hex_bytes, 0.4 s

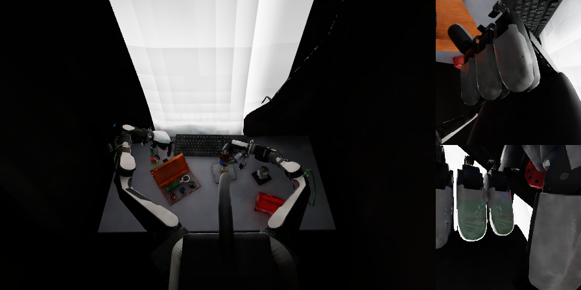R 36 1026 586, -73 -23 -65, 66 4 -75, 23, tips 38 94 75, 40 48 83, 18 74 8, 34 71 -5, 48 69 -18. L -297 1046 618, 28 70 -66, 81 20 55, 40, tips 29 -102 90, 32 -39 97, 16 -73 20, 28 -76 2, 48 -71 -4. Camera 1170, 0 83 55, 100 0 0

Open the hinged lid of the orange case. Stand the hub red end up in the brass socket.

8197FA7F77FC8017FAED3800800800800800800800800800800800800800800800800800800800800800837800800800800800800800800800800800800800800800
